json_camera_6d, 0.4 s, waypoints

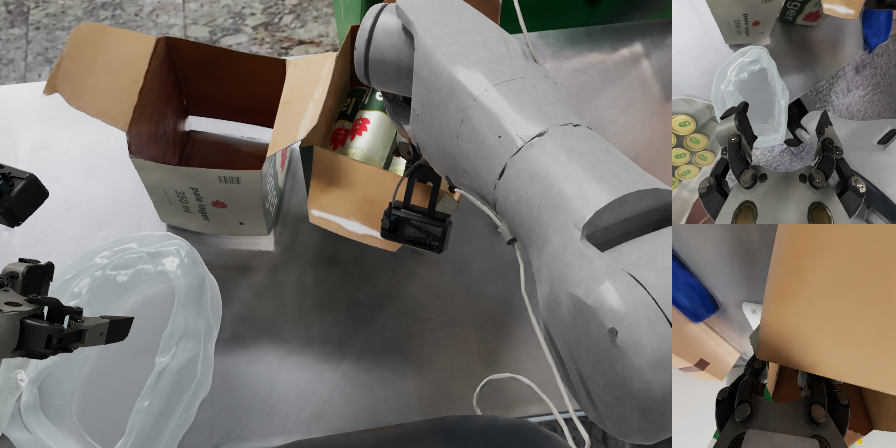R 125 -51 798, 21 40 89, -91 -25 33, 29. L -223 76 592, 45 2 89, 86 23 -45, 87. Camera 912, 0 -35 -94
{"right": {"position": [0.125, -0.051, 0.798], "rotation": [-0.360, 0.879, -0.313, -0.909, -0.254, 0.332], "gripper": 0.029}, "left": {"position": [-0.223, 0.076, 0.592], "rotation": [0.217, -0.972, -0.085, 0.865, 0.232, -0.446], "gripper": 0.087}}

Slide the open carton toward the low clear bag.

{"right": {"position": [0.128, -0.040, 0.797], "rotation": [-0.364, 0.871, -0.330, -0.906, -0.250, 0.341], "gripper": 0.030}, "left": {"position": [-0.223, 0.076, 0.592], "rotation": [0.217, -0.972, -0.087, 0.865, 0.233, -0.445], "gripper": 0.086}}
